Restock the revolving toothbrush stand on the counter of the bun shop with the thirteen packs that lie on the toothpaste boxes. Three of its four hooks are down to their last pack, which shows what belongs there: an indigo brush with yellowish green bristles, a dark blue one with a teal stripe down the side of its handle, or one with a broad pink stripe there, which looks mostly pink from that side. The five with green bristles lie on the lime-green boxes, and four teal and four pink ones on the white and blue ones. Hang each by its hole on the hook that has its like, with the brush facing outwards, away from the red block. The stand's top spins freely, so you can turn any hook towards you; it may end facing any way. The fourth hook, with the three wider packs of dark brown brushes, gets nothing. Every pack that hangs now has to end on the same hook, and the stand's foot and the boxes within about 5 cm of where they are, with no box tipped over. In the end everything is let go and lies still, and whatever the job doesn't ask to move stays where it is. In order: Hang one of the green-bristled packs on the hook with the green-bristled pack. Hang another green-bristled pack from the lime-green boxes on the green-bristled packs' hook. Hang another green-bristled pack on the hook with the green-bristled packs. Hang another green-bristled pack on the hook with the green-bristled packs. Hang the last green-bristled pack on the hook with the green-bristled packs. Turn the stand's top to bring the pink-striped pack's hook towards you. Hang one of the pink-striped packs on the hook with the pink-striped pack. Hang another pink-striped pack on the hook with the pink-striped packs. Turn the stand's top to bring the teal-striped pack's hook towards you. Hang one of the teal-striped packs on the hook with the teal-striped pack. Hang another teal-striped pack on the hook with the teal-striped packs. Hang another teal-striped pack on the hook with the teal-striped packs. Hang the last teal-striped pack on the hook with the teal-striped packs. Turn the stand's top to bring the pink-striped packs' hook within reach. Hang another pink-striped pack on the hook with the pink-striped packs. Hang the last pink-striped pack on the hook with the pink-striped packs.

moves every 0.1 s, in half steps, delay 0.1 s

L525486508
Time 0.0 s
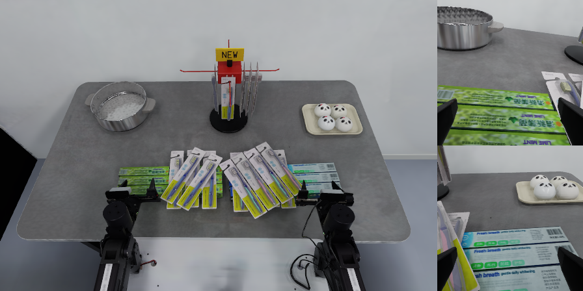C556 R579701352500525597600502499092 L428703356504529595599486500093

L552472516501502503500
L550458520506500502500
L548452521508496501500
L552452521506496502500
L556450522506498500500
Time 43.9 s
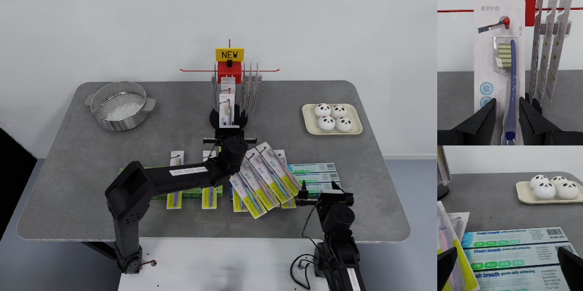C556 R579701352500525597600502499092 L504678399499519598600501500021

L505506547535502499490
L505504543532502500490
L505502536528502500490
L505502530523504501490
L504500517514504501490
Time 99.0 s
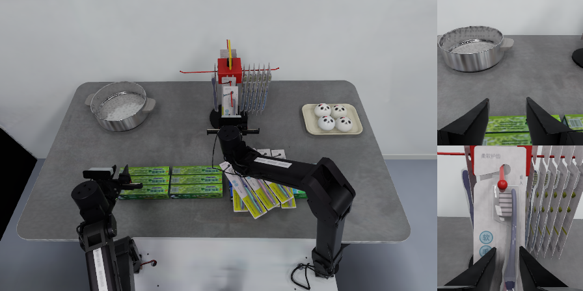C556 R508678405500515599600498501020 L420678356501538593600499499033

R493506545535496499490
R494504541533496498490
R495502535527496498490
R493502527522496498490
R492500514513496499490
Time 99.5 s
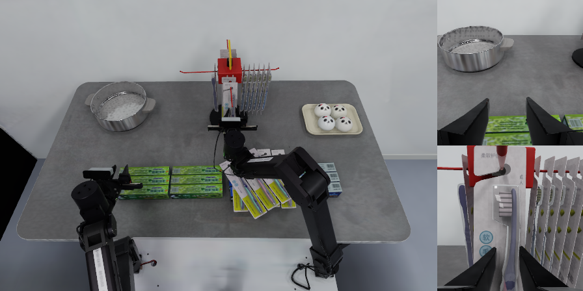C556 R508680415499492600600498501020 L420678356501538593600499499033

R493500512512496498490
R492500514512498498490
R494506515512498498490
R495506513510498497490
R495504513512496498490
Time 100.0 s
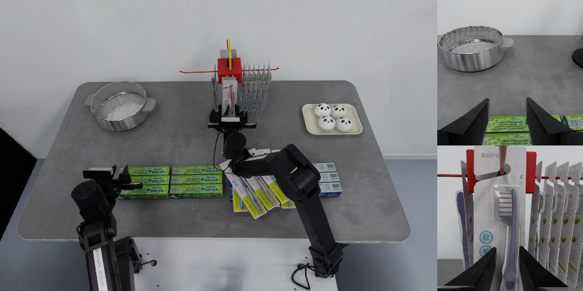C556 R507680419500483598600498500020 L420678356501538593600499499033

R494504515512496498490
R494506509508496497490
R493504501
R494504500
R494506500
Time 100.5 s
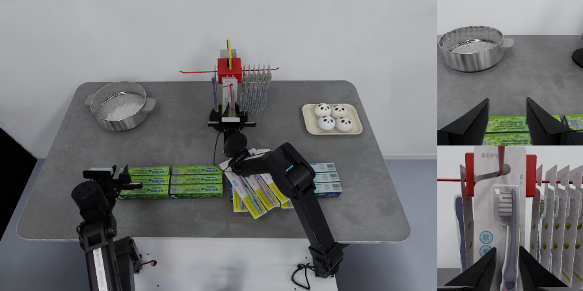C556 R508679421499477597600499501020 L420678356501538593600499499033

R494506500
R494508500
R496506500
R498504499
R498502499
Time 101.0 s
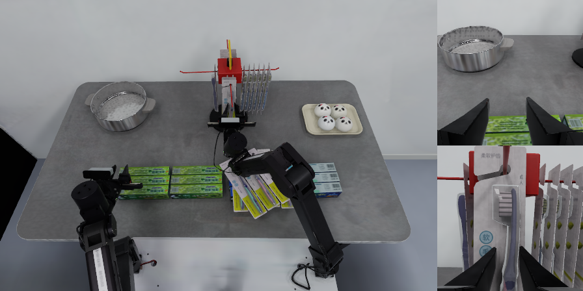C556 R507680421498477597600498502020 L420678356501538593600499499033

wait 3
R500500500500500500514
R500500500500500500510
R500500500500500500507
hold
hold
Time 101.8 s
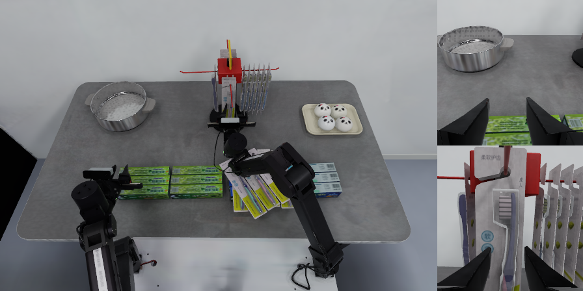C556 R507680421498477597600497502030 L420678356501538593600499499033

hold
R501502470494500498500
R504504441490498498500
R503496439494498500500
R511498451484496498500
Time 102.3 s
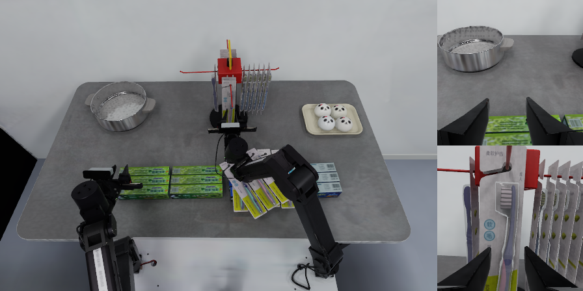C556 R507682414496481598600495503030 L420678356501538593600499499033

R520508454470494494500
R524510451462492493500
R520518450460490493500
R518524449459488490500
R518524449459488490500
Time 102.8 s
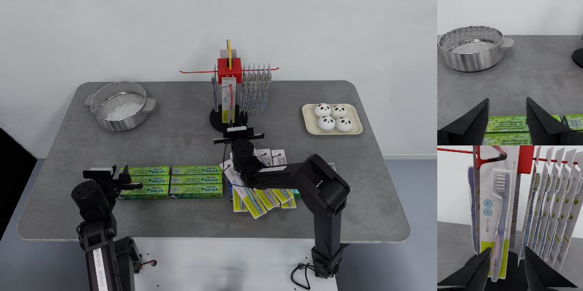C556 R511683403489506599599490511030 L420678356501538593600499499033

R519522447460488493500
R520522445460490493500
R520522445459490490500
R520522445459490490500
R522520444459490490500
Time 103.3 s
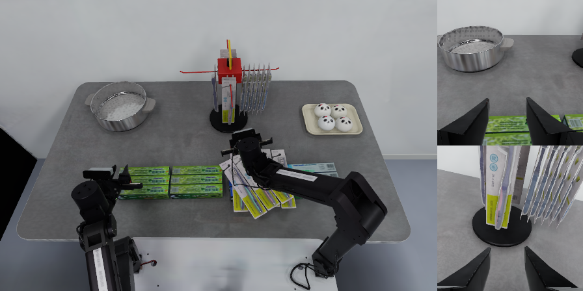C556 R516688391482538591596488524030 L420678356501538593600499499033

R524518445461490491500
R524516445460490493500
R524514445460490493500
R525514443461492491500
R525514443461492491500
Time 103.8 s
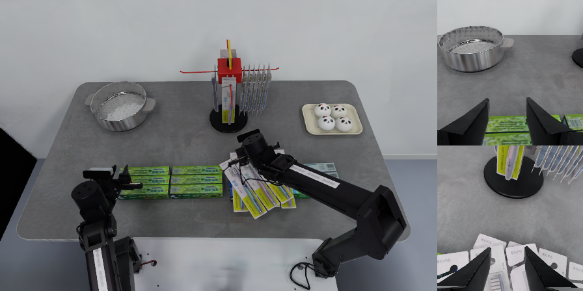C556 R520692378478566572592490537030 L420678356501538593600499499033

R525514443461490491500
R527512444461490491500
R523510447465490490500
R521508452469492492500
R517508462475494492500
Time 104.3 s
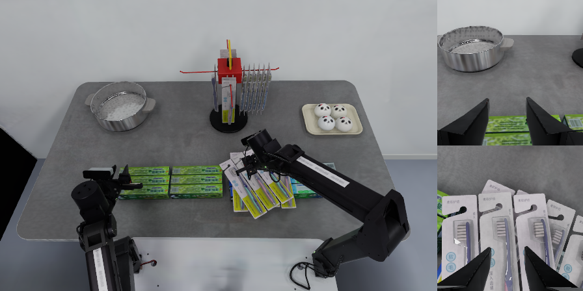C556 R525696366479586546589497546030 L420678356501538593600499499033

R512512475481496494500
R509514484488496497500
R506512490492498499500
R505510493494498498500
R505510493493498497500
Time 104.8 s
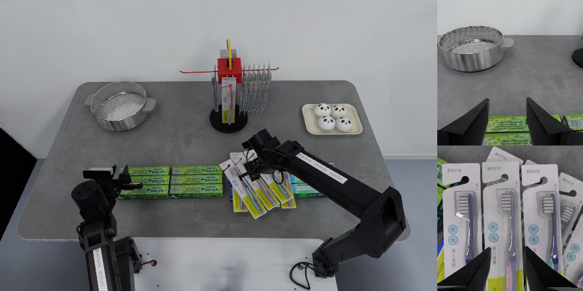C556 R527699360481592533587500549030 L420678356501538593600499499033

R505510493493498497500
R505508493494498498500
R503502497
hold
R502496501
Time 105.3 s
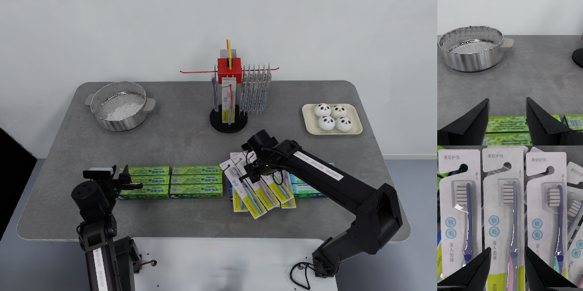C556 R527702359482594528586501551030 L420678356501538593600499499033

R502496501
hold
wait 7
R500516506499498502500
R497528512501494503500
R492534514501492503500
